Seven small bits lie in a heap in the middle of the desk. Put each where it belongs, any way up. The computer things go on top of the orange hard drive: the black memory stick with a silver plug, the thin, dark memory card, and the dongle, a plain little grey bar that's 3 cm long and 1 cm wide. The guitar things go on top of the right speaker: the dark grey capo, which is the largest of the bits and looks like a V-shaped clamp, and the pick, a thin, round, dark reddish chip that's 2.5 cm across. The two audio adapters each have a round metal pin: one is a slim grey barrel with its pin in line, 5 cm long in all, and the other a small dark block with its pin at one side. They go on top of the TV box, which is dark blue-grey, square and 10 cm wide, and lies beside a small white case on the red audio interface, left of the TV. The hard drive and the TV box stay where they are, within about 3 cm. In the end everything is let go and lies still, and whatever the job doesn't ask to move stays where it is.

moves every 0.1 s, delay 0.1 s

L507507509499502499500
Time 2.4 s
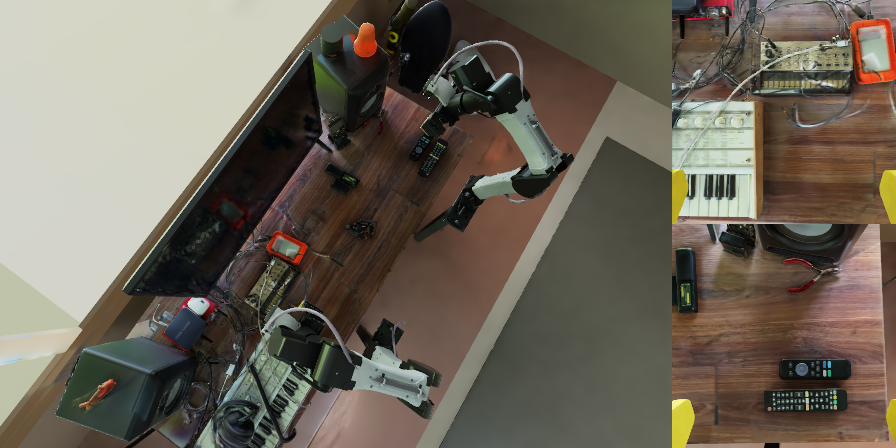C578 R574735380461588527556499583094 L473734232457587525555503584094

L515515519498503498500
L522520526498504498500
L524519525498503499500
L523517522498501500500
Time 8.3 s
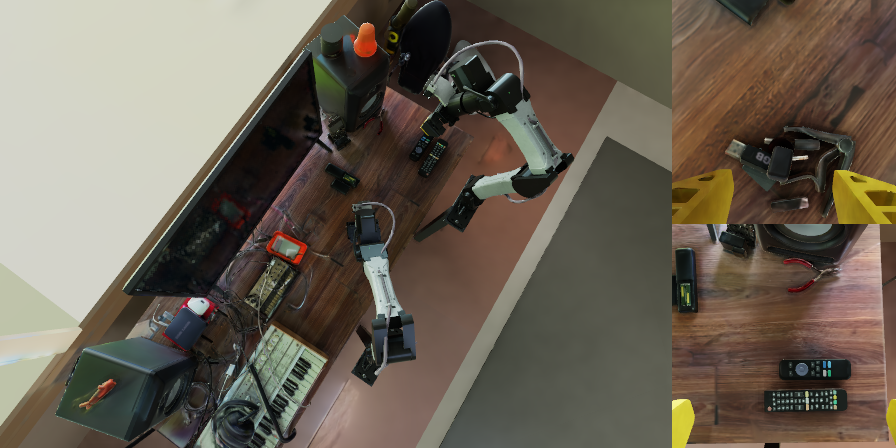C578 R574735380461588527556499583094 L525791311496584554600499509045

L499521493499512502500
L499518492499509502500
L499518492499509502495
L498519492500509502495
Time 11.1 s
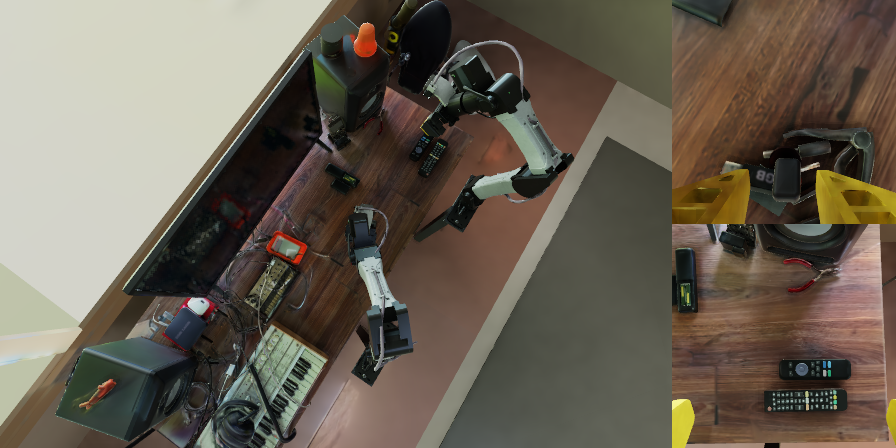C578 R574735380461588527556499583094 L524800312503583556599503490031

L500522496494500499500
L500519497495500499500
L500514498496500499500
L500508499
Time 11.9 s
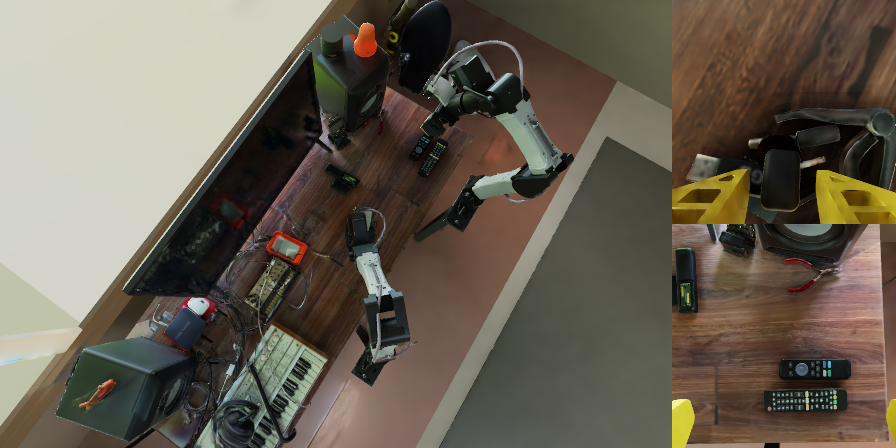C578 R574735380461588527556499583094 L525808310504587549599501490031

hold
hold
hold
L500501499499500500469
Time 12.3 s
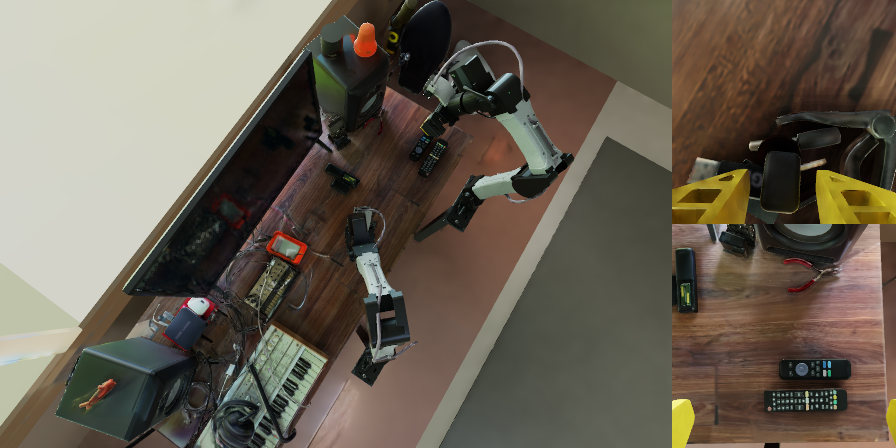C578 R574735380461588527556499583094 L525808310504587549599501490031

L500501499499500500469
L500500499499500500484
L500500499499500500484
L500500499499500500484
L500491502502500500490
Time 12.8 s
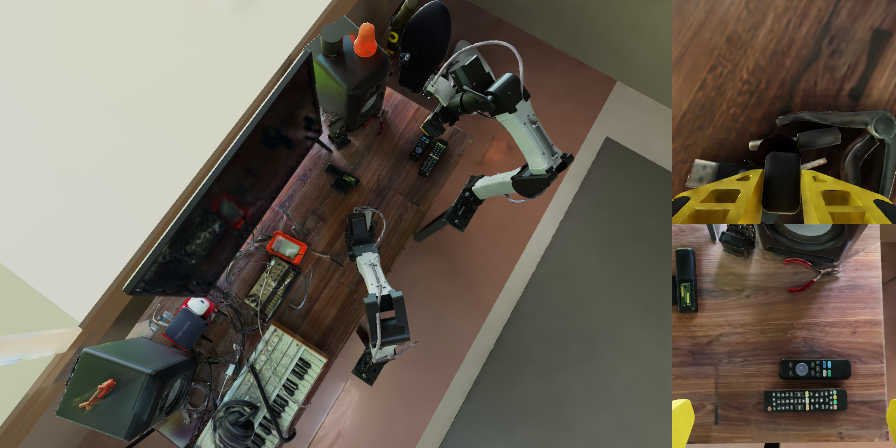C578 R574735380461588527556499583094 L525808310504587549599501490017

L499482504505500501490
L499474506507500501490
L498467507509500502490
L498461508511500502490
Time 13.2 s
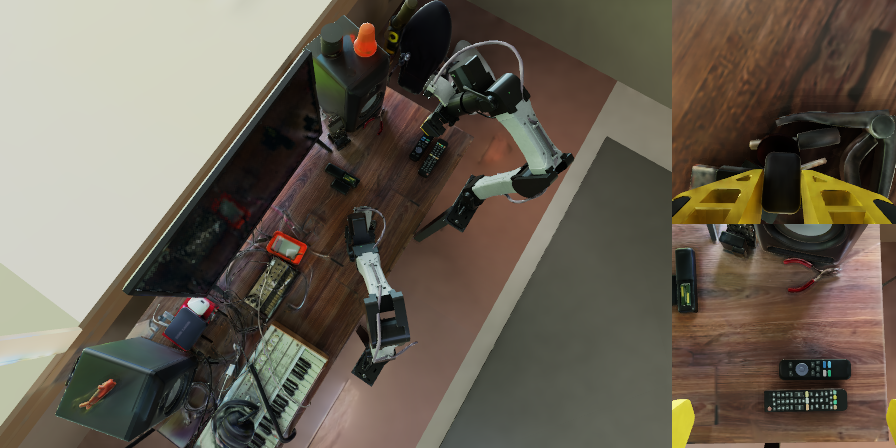C578 R574735380461588527556499583094 L525807310504586550599502490017

L498460508511500502490
L499462495504500501490
L499464483499500500490
L499462480498500499490
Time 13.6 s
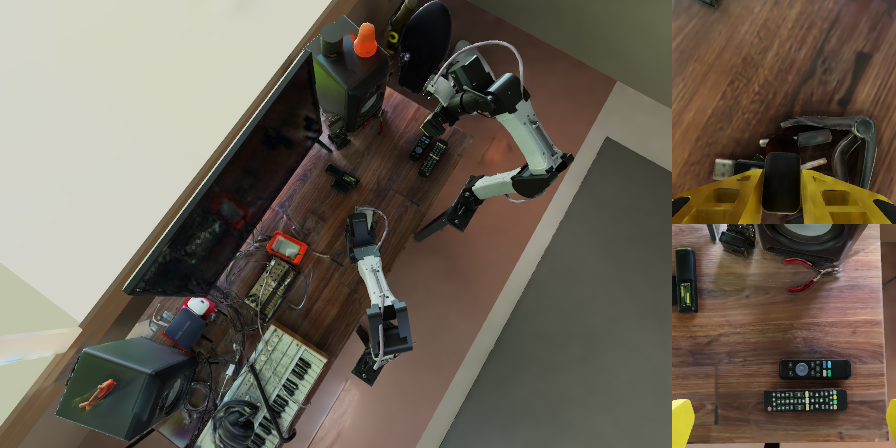C578 R574735380461588527556499583094 L525800308503586551599502490017

L498460484499500500490
L499468493
L500476501505501501490
L500483503505501500490
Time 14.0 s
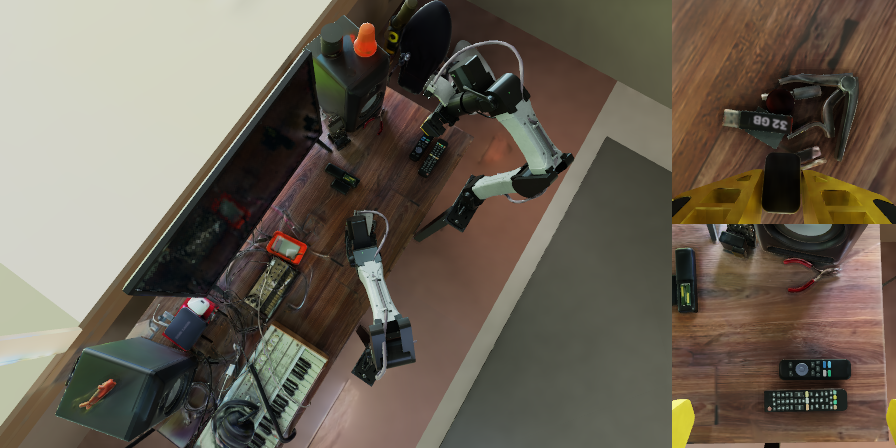C578 R574735380461588527556499583094 L524794302504589545600500490017

L500486502504501500490
L500486503504501500490
L501485503504500500490
L500486503504500500490
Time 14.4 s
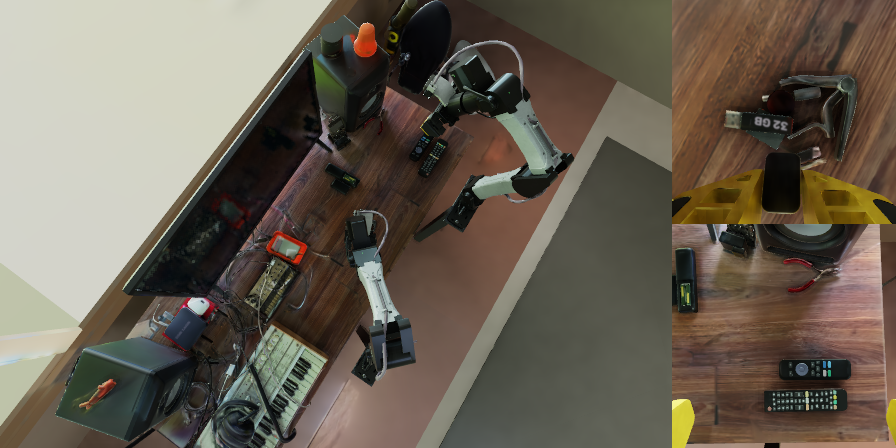C578 R574735380461588527556499583094 L524793302504589546599500490017

L500490502503500500490
L500496501
hold
hold
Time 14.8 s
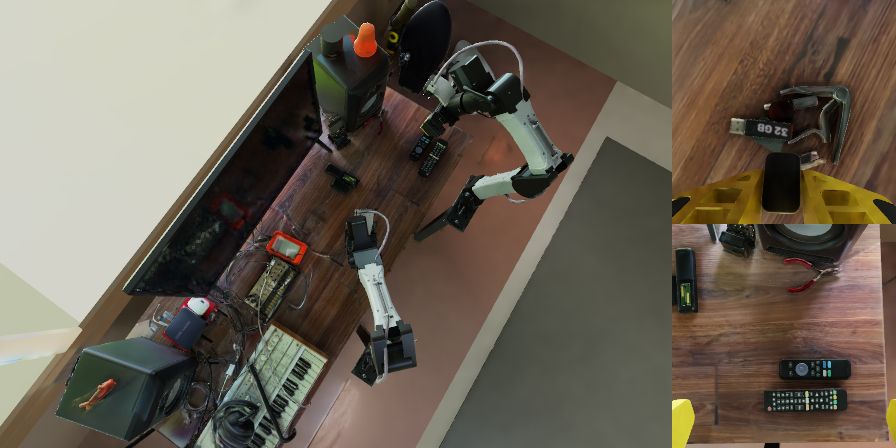C578 R574735380461588527556499583094 L524790303504587549599501490017

hold
L489498492499496501490
L477494484498492501490
L468490478497489501490
L465489476497488502490
L466490477498488503490
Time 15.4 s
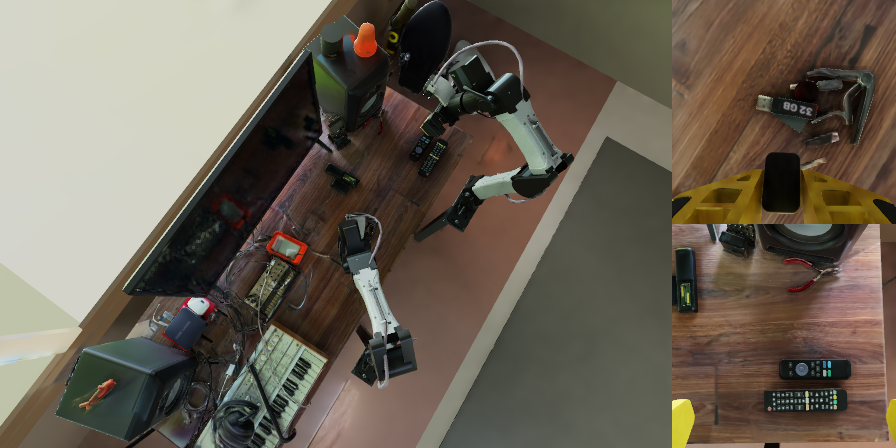C578 R574735380461588527556499583094 L517787298501589547600500498017

L465490478498488504490
L464490476498487504490
L465492476497488504490
R497505495500496499500 L464491477497487504490
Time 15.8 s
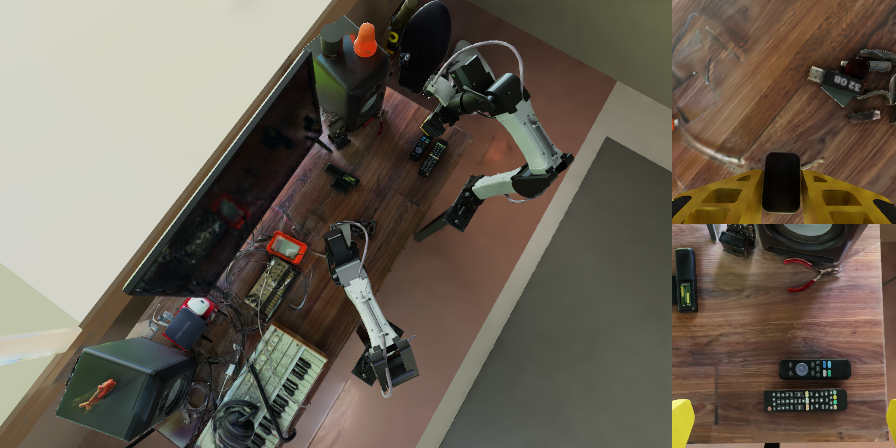C578 R574735380461588527556499583094 L506784290494589545599500512017

R494509490499493498500 L463491477497487504490
R492512486499490497500 L463491477498487505490
R489513482500487497494 L463492476498487505490
R487515479500484498494 L463492475498487505490
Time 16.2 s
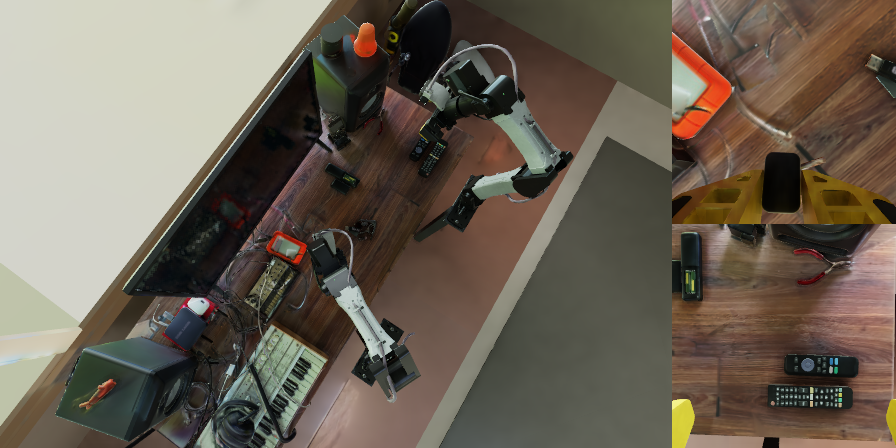C578 R572739377463590522550499586093 L494781283487590542596502526017

R488516478500484498500 L463493476498487505490
R488515477500483499500 L463494475498487505490
R487515476499482499500 L463495474498486505490
R487515476499482500500 L464495474498486505490
